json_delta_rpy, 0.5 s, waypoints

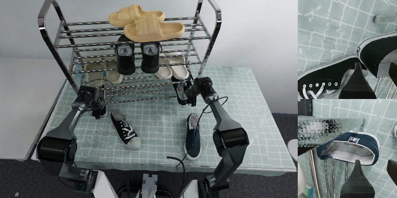R 426 -199 175, 32 8 -94, -92 -22 -33, 48. L 322 282 150, 20 6 -98, 94 27 21, 50. Camera -113 10 907, 57 1 -82, 5 -100 3

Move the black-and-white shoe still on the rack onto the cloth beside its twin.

{"right": {"position": {"x": -0.1, "y": -0.2, "z": -0.1}, "rotation": {"roll": -0.1, "pitch": -0.1, "yaw": 0.0}}, "left": {"position": {"x": -0.5, "y": -0.2, "z": -31.2}, "rotation": {"roll": -1.3, "pitch": 5.6, "yaw": -0.2}, "grip": 0.52}}
